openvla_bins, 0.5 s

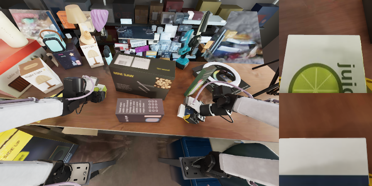R 267 110 557, -53 25 81, 37 -79 49, 60. L -257 -6 597, 16 -21 96, 97 21 -11, 67. Camera 562, 2 -55 -84

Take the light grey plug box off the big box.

128 133 135 128 128 129 158 128 133 135 128 127 129 174
